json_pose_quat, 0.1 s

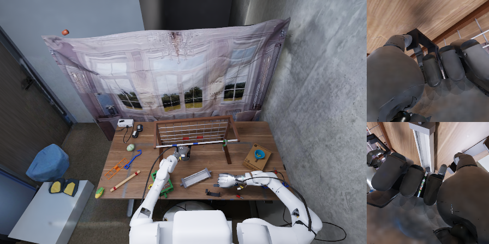R 347 -173 108, 33 22 -92, -15 -95 -28, 23, tips -48 -151 229, -47 -181 231, -17 -147 130, 6 -146 128, 25 -145 122. L 565 24 121, 7 -12 -99, 100 -6 8, 4, tips -71 158 214, -73 169 215, -37 148 124, -17 150 124, 3 154 118. Camera -89 39 1346, 63 2 -77, 0 -100 -3
{"right": {"position": [0.347, -0.173, 0.108], "rotation": [0.129, -0.975, 0.097, -0.156], "gripper": 0.023, "thumb": [-0.048, -0.151, 0.229], "index": [-0.047, -0.181, 0.231], "middle": [-0.017, -0.147, 0.130], "ring": [0.006, -0.146, 0.128], "little": [0.025, -0.145, 0.122]}, "left": {"position": [0.565, 0.024, 0.121], "rotation": [0.068, 0.727, 0.683, -0.014], "gripper": 0.004, "thumb": [-0.071, 0.158, 0.214], "index": [-0.073, 0.169, 0.215], "middle": [-0.037, 0.148, 0.124], "ring": [-0.017, 0.150, 0.124], "little": [0.003, 0.154, 0.118]}}

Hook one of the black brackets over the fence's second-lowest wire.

{"right": {"position": [0.333, -0.182, 0.100], "rotation": [0.125, -0.980, 0.088, -0.129], "gripper": 0.026, "thumb": [-0.048, -0.152, 0.229]}, "left": {"position": [0.577, 0.025, 0.123], "rotation": [0.078, 0.706, 0.703, -0.028], "gripper": 0.000, "thumb": [-0.071, 0.157, 0.214]}}
